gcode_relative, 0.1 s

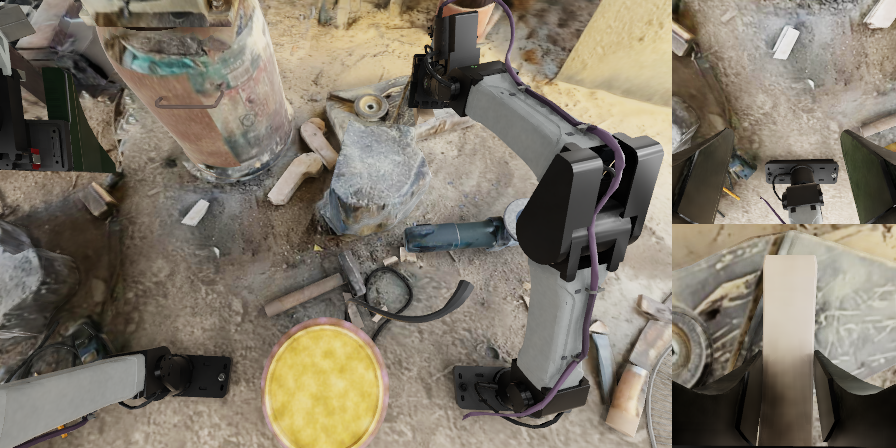R 609 -176 91, 76 2 -65, 2 -100 -1, 39. L 280 351 309, 47 -1 -88, -1 -100 0, 87. Camera 93 2 608, 35 3 -94, 3 -100 -2

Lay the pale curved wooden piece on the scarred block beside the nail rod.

T1 G91 G1 X0.0 Y0.0 Z0.0 A0.0 B0.0 C0.0 S0.0
